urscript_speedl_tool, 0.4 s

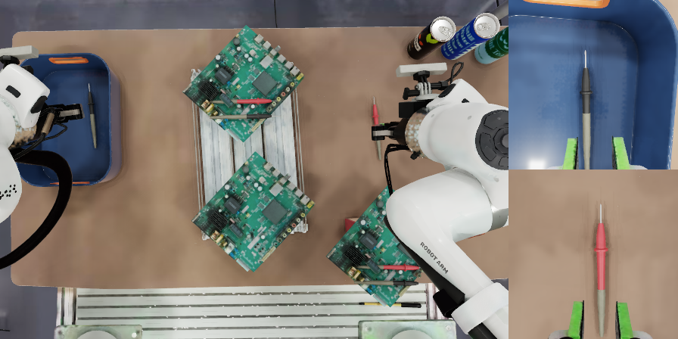R 291 753 116, -2 98 20, 100 0 8, 26. L -370 734 144, 8 96 27, 99 -11 10, 24. Camera 846, 1 100 4, 100 -1 0

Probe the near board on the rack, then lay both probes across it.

speedl(in_tool([-0.007, 0.000, 0.029, 0.00, 0.00, 0.00]), a=5) # right
rq_move(176) # right
speedl(in_tool([0.000, 0.000, 0.000, 0.00, 0.00, 0.00]), a=5) # left
rq_move(184) # left
